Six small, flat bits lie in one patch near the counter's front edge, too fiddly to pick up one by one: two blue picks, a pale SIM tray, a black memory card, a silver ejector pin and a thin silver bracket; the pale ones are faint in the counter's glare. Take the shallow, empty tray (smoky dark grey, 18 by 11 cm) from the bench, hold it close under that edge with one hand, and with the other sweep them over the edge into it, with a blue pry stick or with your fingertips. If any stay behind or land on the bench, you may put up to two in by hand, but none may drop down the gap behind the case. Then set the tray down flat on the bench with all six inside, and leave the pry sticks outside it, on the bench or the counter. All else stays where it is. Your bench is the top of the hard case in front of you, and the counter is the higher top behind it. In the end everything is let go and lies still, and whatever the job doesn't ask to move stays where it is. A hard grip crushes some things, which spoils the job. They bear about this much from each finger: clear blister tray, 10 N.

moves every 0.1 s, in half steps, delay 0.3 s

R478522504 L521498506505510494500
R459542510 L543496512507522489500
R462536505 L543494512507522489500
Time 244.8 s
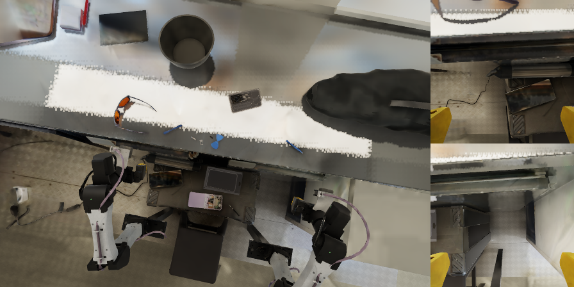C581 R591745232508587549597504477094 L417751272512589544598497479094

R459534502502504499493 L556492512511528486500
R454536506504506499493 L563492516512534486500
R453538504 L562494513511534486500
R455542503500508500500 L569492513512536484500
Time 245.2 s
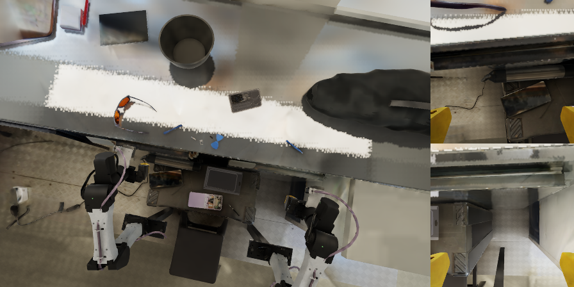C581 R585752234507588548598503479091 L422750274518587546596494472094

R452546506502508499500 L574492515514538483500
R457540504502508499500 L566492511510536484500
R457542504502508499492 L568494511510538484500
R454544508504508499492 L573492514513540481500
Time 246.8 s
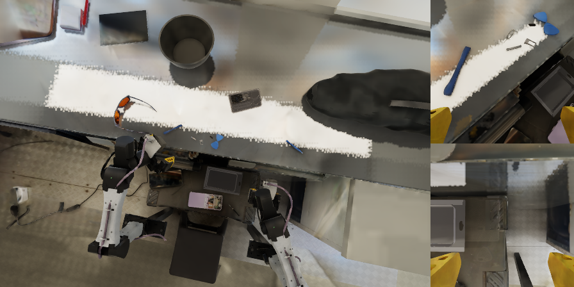C581 R551785241506587548598503481074 L455751287568564536558484420094

R459550508501506498500 L547502511513538481500
R462552505499506498500 L546502513515540481500
R462548507501506498500 L543492512519540480500
R461546508 L542490515520538482500
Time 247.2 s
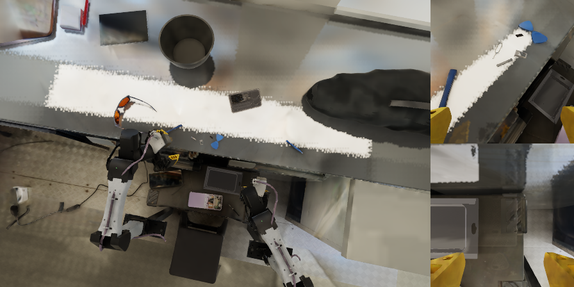C581 R542794243507588547598503481066 L461755291577558527544483412094

R477532501499506498500 L533478511520528484500
R482526503501506498494 L533470511522528483500
R483522505502506499494 L533468511522528483500
R480526504 L534476515520528484500
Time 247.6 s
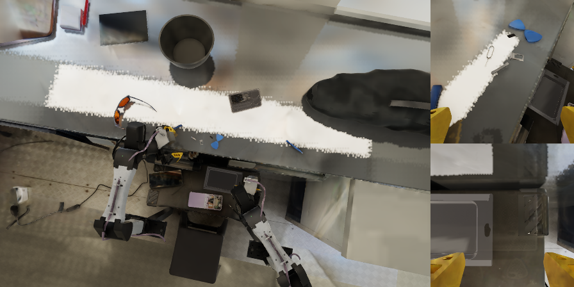C581 R536801244507588547598502481066 L465759293583553517530483406094

R484522503 L531482512518526484500
R486516502 L527478506516524485500
R489514503 L526474505516522485500
R489514503 L526474505514522485500
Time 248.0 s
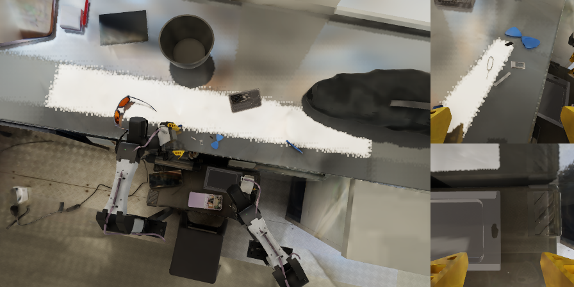C581 R533804245507588546598503480061 L468760296587548511520487403094

R487514504 L526476505515520487500
R487514504 L525478507515520487500
R490510503 L522476504513516488500
R495504504 L517472501512514490500
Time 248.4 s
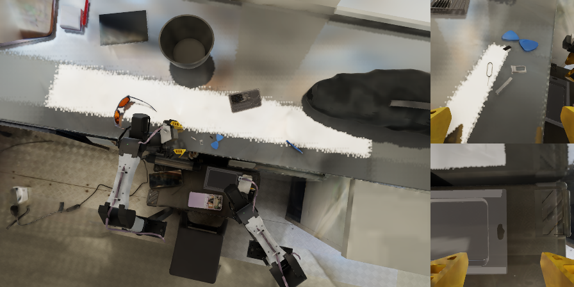C581 R531806245507588546598503479061 L470761297589544506513489401094

R497500503 L514472498510510491500
L514470498512508490500
L514474498510508491500
L513474496508508491500
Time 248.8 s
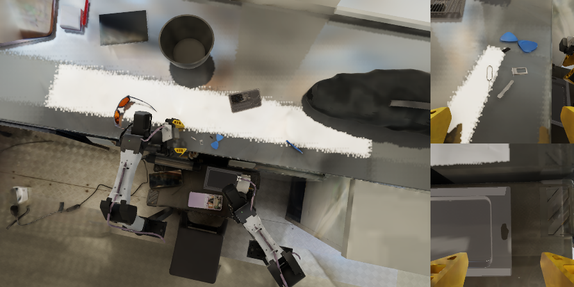C581 R530808245508588546598502479061 L471761298590543504509490401094

L510478497507506494500
L506484498505504496500
L502494499
hold
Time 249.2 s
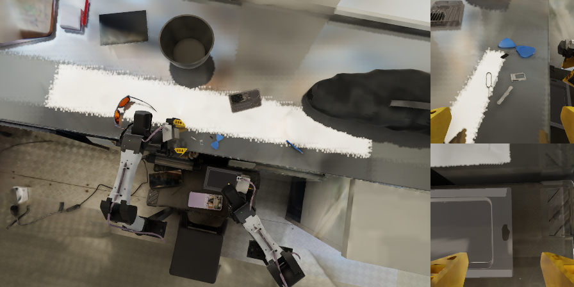C581 R530808246509588547598502478061 L473758298592540503506494400094

hold
hold
hold
hold
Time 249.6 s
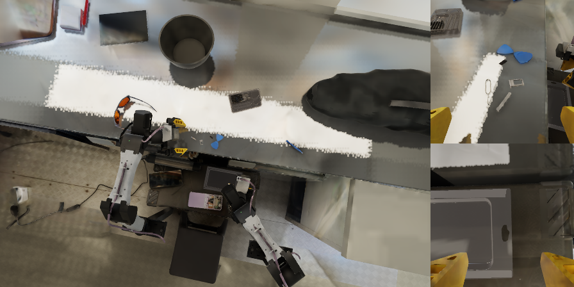C581 R530808246509588547598502478061 L473757298592539502505495400094

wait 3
R502522508508498498500
R504542513513498496500
R514564506512498492500
R521570500509498487500
R518558499505496488500
R516548499503496489500
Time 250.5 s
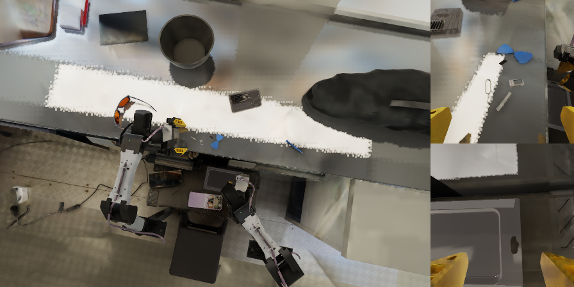C581 R528812249507583555597507478061 L473757298592539502505494400094

R511534501499496490500
R509528502498496492500
R506516500498496494462
R508508498498498494462
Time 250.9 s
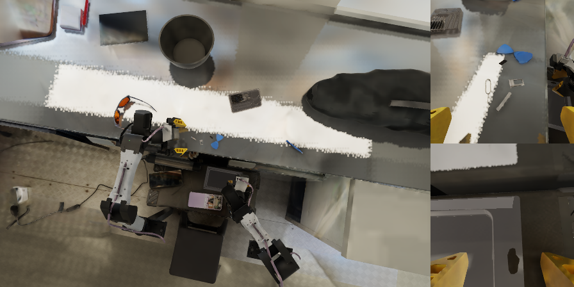C581 R529820250509581558597505478061 L473757298592539502505494400094

R509506495498498494482
R509506495498498494500
R509506495498498494500
R509506495498498494500
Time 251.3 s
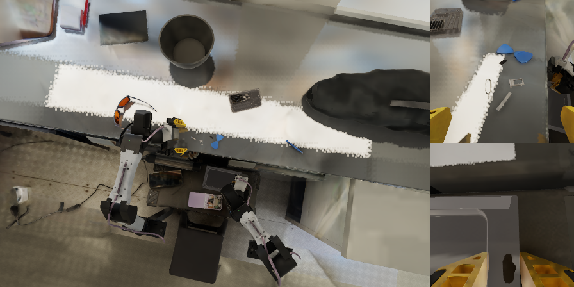C581 R529822251509581558598504479025 L473757298592539502505494400094

R507502496
R507500496
R505490496
R505480496
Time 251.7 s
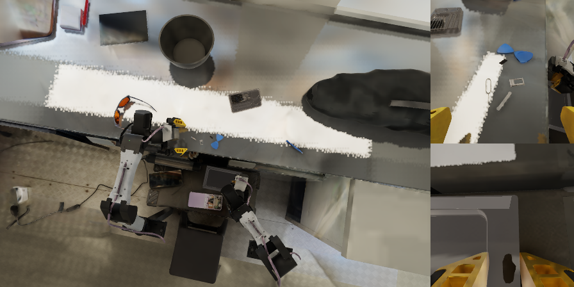C581 R530822251510581558598503479025 L473757298592539502505494400094

R501446498
R495412504
R462378518506498507500
R429356534514498511500
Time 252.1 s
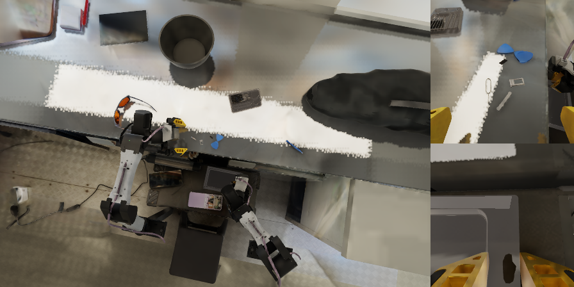C581 R532822248513583555598499479025 L473757298592540502505494400094

R403350540519498513500
R402354534517502516500
R405360531515506514500
R404370529512508513500
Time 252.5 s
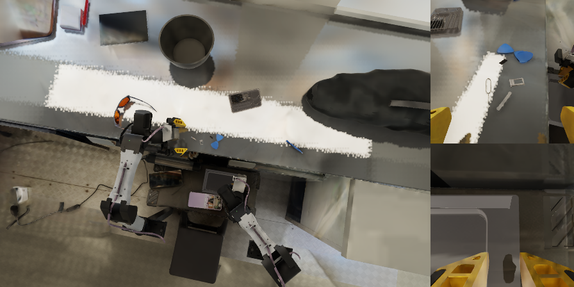C581 R525806248514584552598494483025 L473757298592540502505494400094

R413388537510508512500
R421400543510508512500
R445424554510508512500
R466446554510508512500
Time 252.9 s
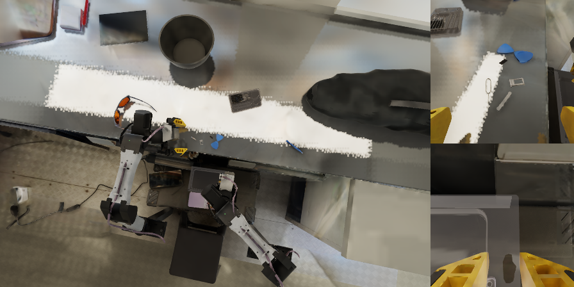C581 R510787251512583555599496485025 L473757298592540502505494400094

R483464549507506508500
R493472538504506507500
R498476536504504507500
R500476534504504505500
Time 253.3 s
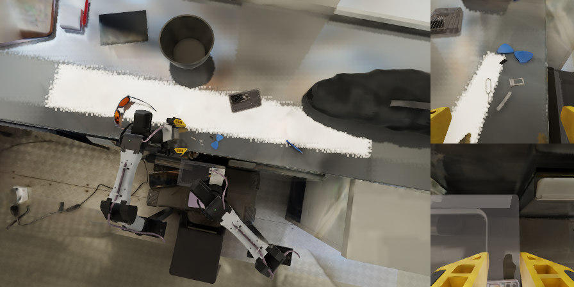C581 R502780258511582557599499484025 L473757298592540502505494400094

R499478532502502506500
R498478530502502506500
R500480529502502506500
R498480528502500506500
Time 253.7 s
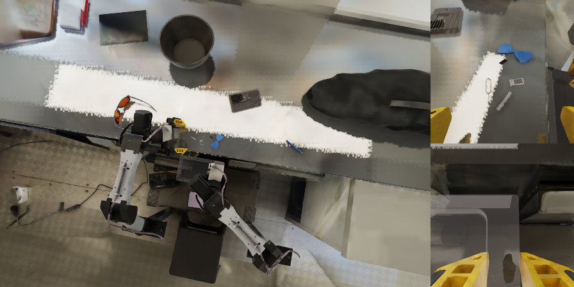C581 R502779262511581557598499482025 L473757298592540502505494400094

R499480525502500506500
R499480519502500506500
R498480513502500508500
R497482509500500508500
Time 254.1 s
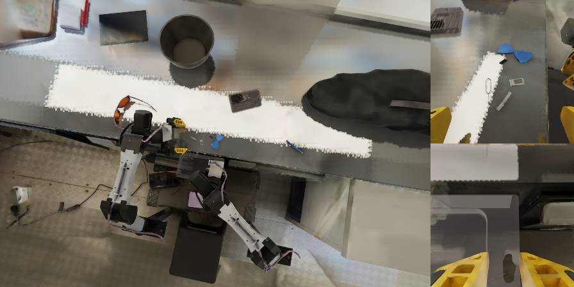C581 R502779266512581557598499482025 L473757298592540502505494400094

R497482509500500508500
R497482509500500508500
R497482509500500508500
R498486507500500506500
R499492502
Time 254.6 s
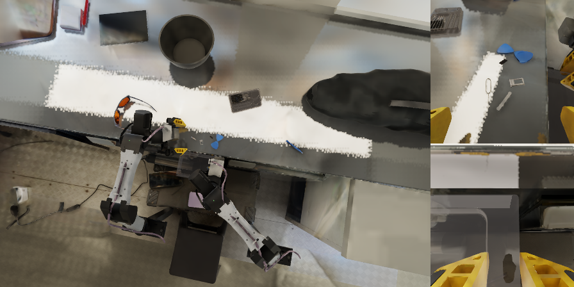C581 R502778266512581558598499482025 L473757298592540502505494400094

R498496501
hold
hold
hold
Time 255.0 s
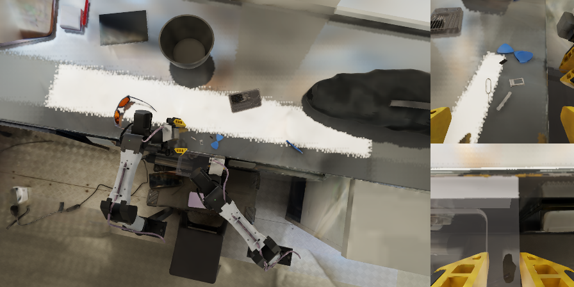C581 R502777267509581557598501482025 L473757298592540502505494400094

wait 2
L525500501499504498500
L552502499499510498500
R501500504 L575502500498514499500
R502500506 L584502500498514499500
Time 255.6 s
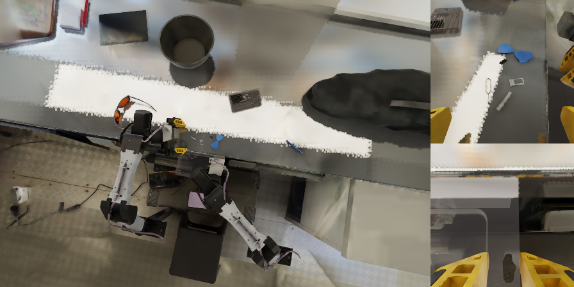C581 R502776267509581557598502482025 L473757298592539502505495400094

R501500504 L559500503500508500500
R501500504 L555510502498508501500
R502500506 L556516506500508500500
R502500506 L543536506
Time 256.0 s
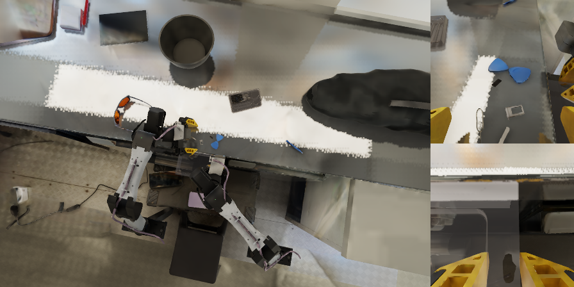C581 R502776268509581557598502482025 L487758297592539493495494400094

R501502504 L526552503
L503552497
L495556489491498505500
L491538471493500504500
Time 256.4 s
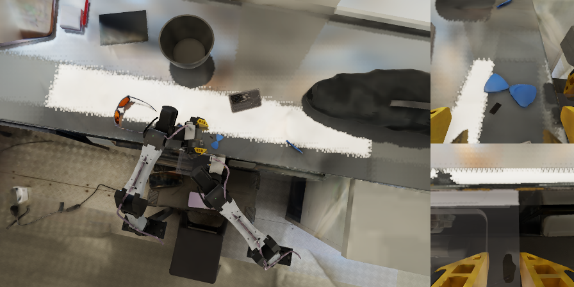C581 R503776269509581558598502481025 L495761298592537490490498401094

L491518457496502501500
L488518439495504504500
L487518429495506506500
L487518421495506506500
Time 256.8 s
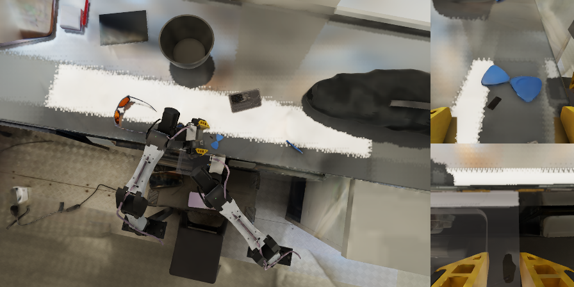C581 R503776269510581558598502482025 L495765296592537489490496401094

L486516419495506504500
L485516423495506504484
L484516434495506504484
L483516438497508503476
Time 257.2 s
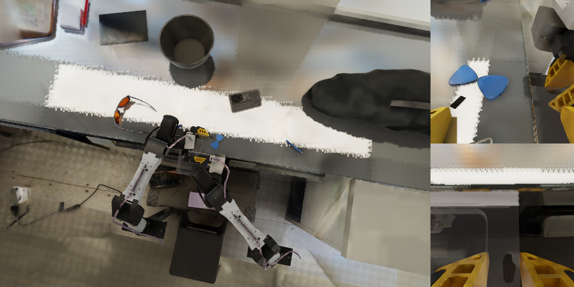C581 R503776269509581557598502482025 L493765285592537486486496401094

L484514440497508503483
L486514448497506503492
L489512455497504503500
L490486467
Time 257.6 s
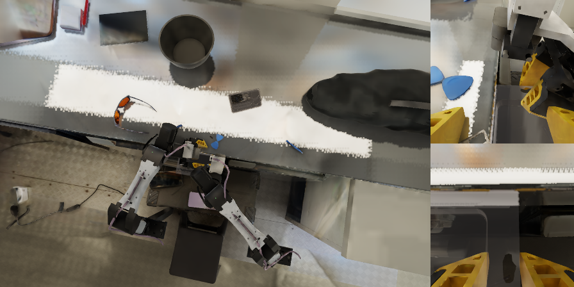C581 R503776269509581557598502482025 L492765277591537483483496402063

L491458478
R508500498 L506450507501494502500
R515500495 L522446539510486497500
R531500491 L540466555506480498531
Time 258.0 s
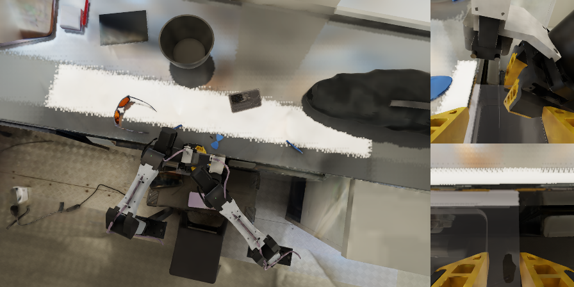C581 R503776269509581557598502482025 L490764272590538479481490402062

R540502480 L553484557496476501531
R543492477 L550504550487476504515
R551476481 L551514551485472507500
R555474481505500503500 L553510559487470506500
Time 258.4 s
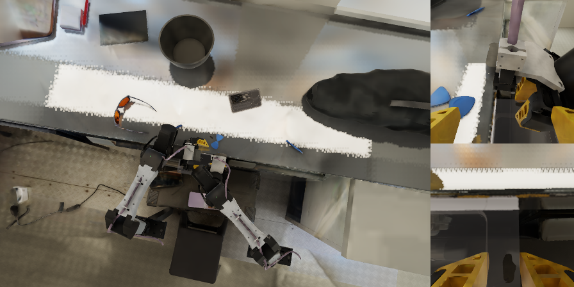C581 R505780269510582556598500482025 L497755280593536489487501401093

R554480479 L553504557491472505500
R559484482 L548514561490470503500
R559486482 L545526566492470502500
R551486483 L530542551493476504500
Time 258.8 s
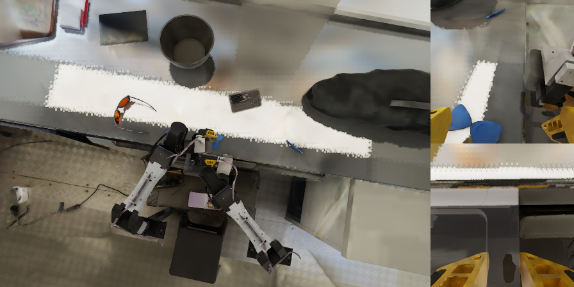C581 R513778267511582557598501480025 L506757288593537497498497400093

R541486483 L517554535493482504500
R525488486 L503548516497488503500
R517492487 L496552501497492503500
R511492486 L493548477493500504500
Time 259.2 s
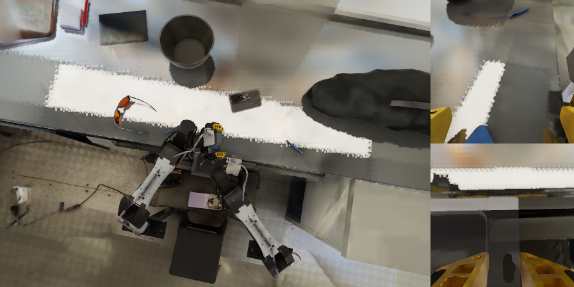C581 R520777267510582557598501481025 L513761295593537506508495400093

R511490486 L494532460495506504500
R511488488 L492520440497512503500
R511488488 L492520419497520503500
R508488491 L489518407495524504500
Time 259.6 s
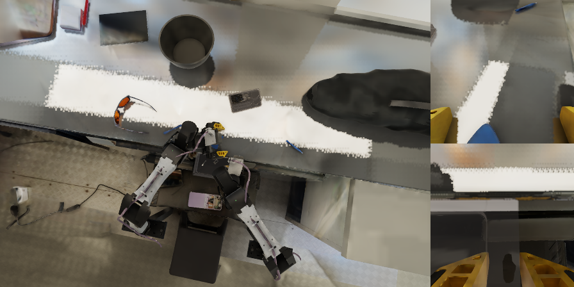C581 R521778267510582557598500482025 L513765295593537507510496401093

R505494494 L486516404495526504500
R501502498 L484516411494526502485
R499504498 L483516417496526501485
L481516424496526501476
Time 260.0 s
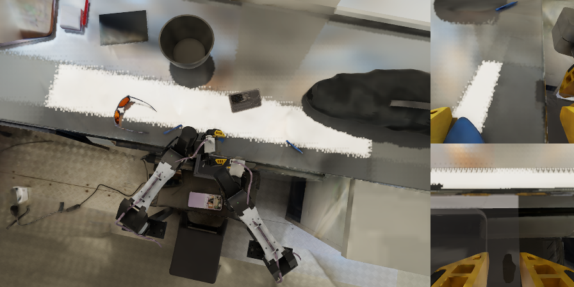C581 R522776265509581558598502482025 L513765284593537498500496400093

L479516425496526501483
L483514436498522501492
L484514448498516501500
L487486464498510501500
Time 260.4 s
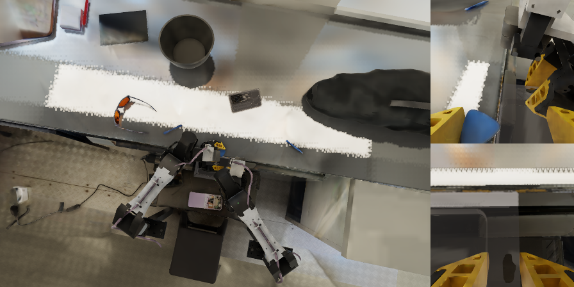C581 R522776265509581557598501482025 L511764275592537487488495401063

L489460472496506501500
L467452495500498500506
L444450517506492498506
L449452517509494495500
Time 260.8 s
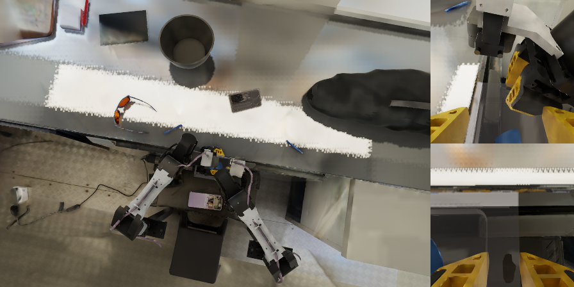C581 R522776265509581557598501482025 L509764269590538480482492402063

L436446532514490492510
L428444532514490492510
L422444534513490494505
L421440536515488493509
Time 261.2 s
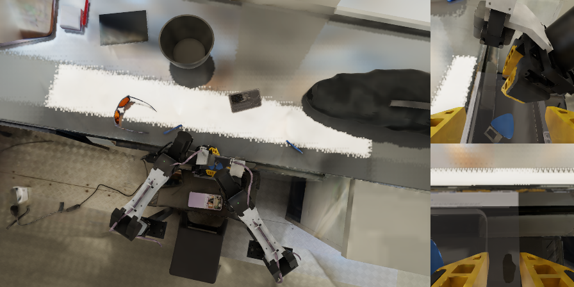C581 R522776265509581557598501482025 L503762272590540482486488402073

L426442533519490492509
L433448527517492493500
L447452518517494493500
L456454513517496493508
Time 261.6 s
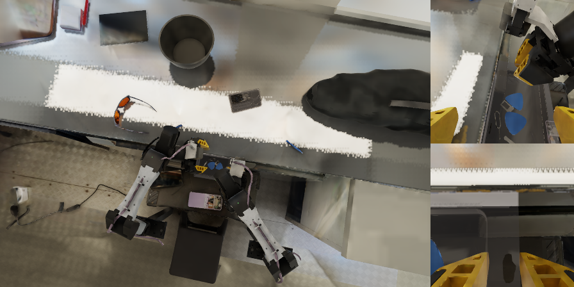C581 R522776265509581557598501482025 L492758278590541489494486401086

L459460510513496494508
L462462512513496494500
L467464510513498494500
L473470506511498495500
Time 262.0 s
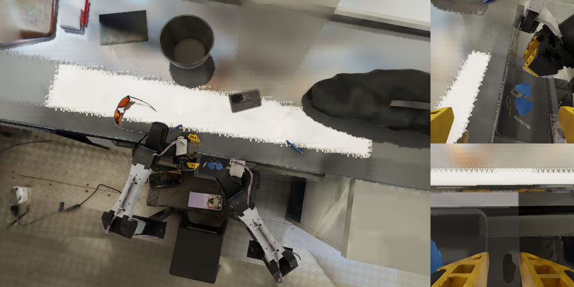C581 R522776265509581557598501482025 L485755282591541493498488401093

L475472507511498495500
L473476508510498497500
L473476508510498497500
L476480509509498495500
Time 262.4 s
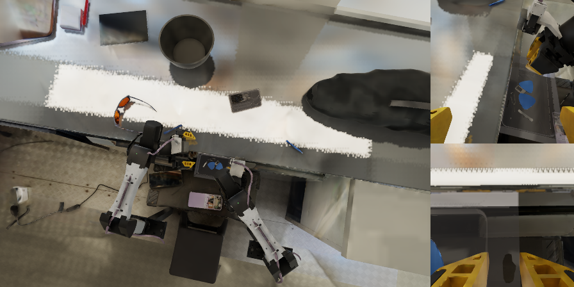C581 R522776265509581557598501482025 L481753284591541496500490401093

L483486507507498496500
L487488504505498496500
L490490503
L490490503
